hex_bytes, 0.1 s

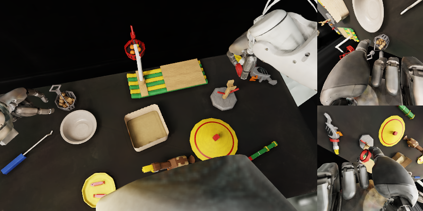R 266 596 399, 31 94 -14, 11 -18 -98, 40, tips -57 -66 201, -55 -117 202, -28 -75 100, -8 -78 94, 10 -86 82. L -377 680 308, 49 86 13, -64 26 72, 47, tips -51 68 197, -50 125 198, -26 77 97, -6 80 93, 13 86 84. Camera 788, 0 91 42, 100 0 0

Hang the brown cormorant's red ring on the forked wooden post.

86F7B49777FE7F8802FFF80080080080080080080080080080080080080080080080080080080080080083D800800800800800800800800800800800800800800800
